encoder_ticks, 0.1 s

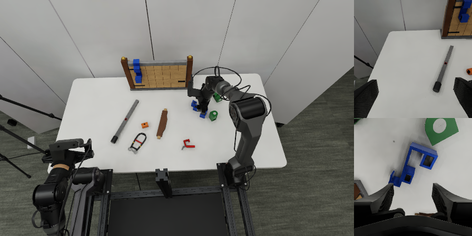R joints 13 107 -67 10 45 -76, 359 -194 88, 14 16 -98, -98 14 -12, 62. L joints 0 0 -29 5 64 0, 102 329 262, 87 10 -49, 8 -99 -7, 100. Camera -171 -48 936, 47 -2 -88, -5 -100 0
2192,3263,1290,2162,2561,1188,62,2050,2043,1718,2109,2774,2044,100

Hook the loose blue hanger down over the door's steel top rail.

2205,3219,1433,2306,2330,1262,52,2050,2043,1718,2109,2774,2044,100
